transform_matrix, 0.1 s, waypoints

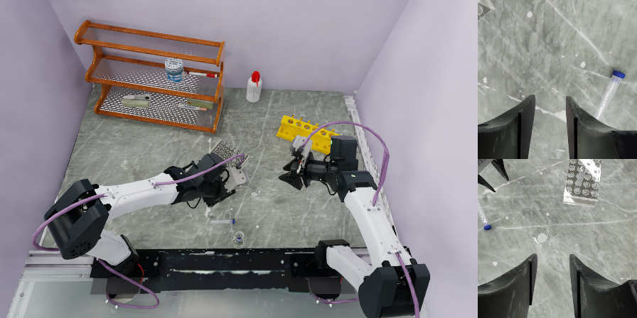R 237 -168 183, 39 81 -44, 90 -43 2, 33. L 209 27 69, 29 -54 -79, -93 -37 -9, 31. Camera -172 18 948, 51 -5 -86, -1 -100 6
right matrix: 0.176 0.903 0.392 0.237 0.409 -0.429 0.805 -0.168 0.895 0.019 -0.445 0.183; gripper: 0.033
left matrix: 0.242 -0.926 0.290 0.209 -0.761 -0.367 -0.536 0.027 0.602 -0.091 -0.793 0.069; gripper: 0.031

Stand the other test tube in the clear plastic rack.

right matrix: 0.193 0.893 0.406 0.243 0.386 -0.449 0.806 -0.169 0.902 0.001 -0.431 0.187; gripper: 0.034
left matrix: 0.231 -0.967 0.112 0.149 -0.945 -0.250 -0.211 0.047 0.231 -0.057 -0.971 0.069
